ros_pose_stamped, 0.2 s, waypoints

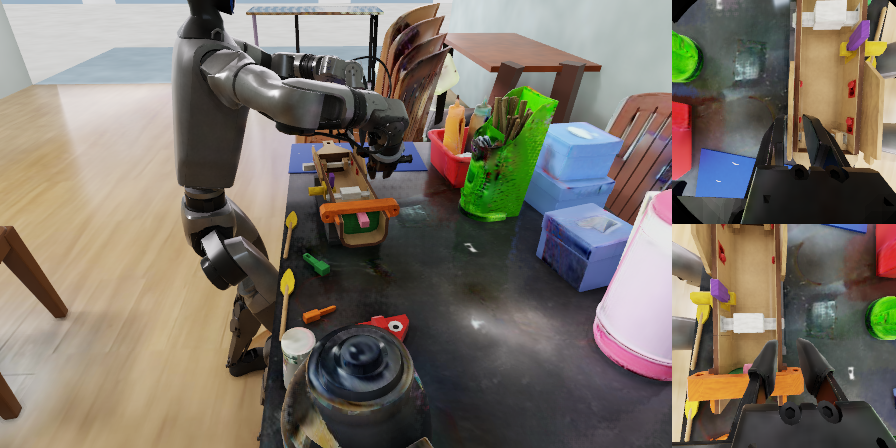R 262 -203 141, 16 51 -85, 97 -23 4, 21. L 299 -24 140, -7 -46 -89, -98 20 -2, 18. Camera -124 -886 519, 33 78 -54, 92 -39 0
right_pose: {position: {x: 0.2620, y: -0.2032, z: 0.1413}, orientation: {x: -0.752, y: -0.599, z: -0.227, w: 0.155}}
right_gripper: {position: 0.0210}
left_pose: {position: {x: 0.2986, y: -0.0241, z: 0.1396}, orientation: {x: 0.610, y: -0.755, z: 0.159, w: 0.178}}
left_gripper: {position: 0.0182}

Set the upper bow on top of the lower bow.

right_pose: {position: {x: 0.2466, y: -0.2367, z: 0.1462}, orientation: {x: -0.765, y: -0.611, z: -0.164, w: 0.121}}
right_gripper: {position: 0.0358}
left_pose: {position: {x: 0.2984, y: -0.0167, z: 0.1573}, orientation: {x: 0.597, y: -0.768, z: 0.165, w: 0.163}}
left_gripper: {position: 0.0183}
